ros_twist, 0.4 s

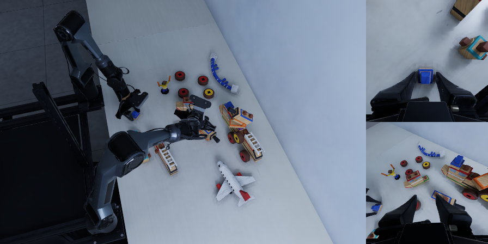R 414 -11 142, 32 64 -70, 78 -60 -19, 45. L 175 159 17, 19 -17 -97, -67 -74 0, 48. Camera 180 -662 1129, 15 54 -83, 97 -26 0

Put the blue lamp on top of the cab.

right_twist: {linear: {x: 0.000, y: 0.000, z: 0.000}, angular: {x: 0.00, y: 0.00, z: 0.00}}
right_gripper: {position: 0.045}
left_twist: {linear: {x: 0.000, y: -0.001, z: 0.000}, angular: {x: -0.01, y: 0.00, z: 0.00}}
left_gripper: {position: 0.022}
